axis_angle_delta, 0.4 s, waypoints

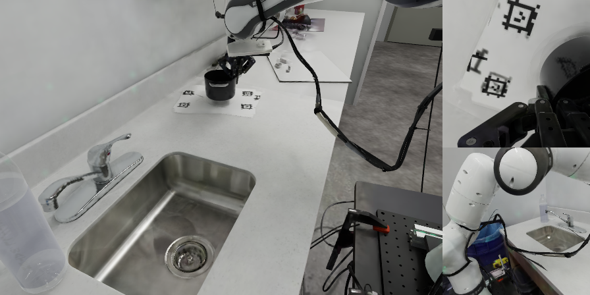R 647 -442 76, 12 -16 -98, 82 58 0, 7. Camera 347 478 460, 29 -77 -57, -93 -36 0

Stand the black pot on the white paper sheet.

position: 0.7 -0.3 -1.9; rotation: -0.94 -0.20 0.27 0.6; gripper: 0.0
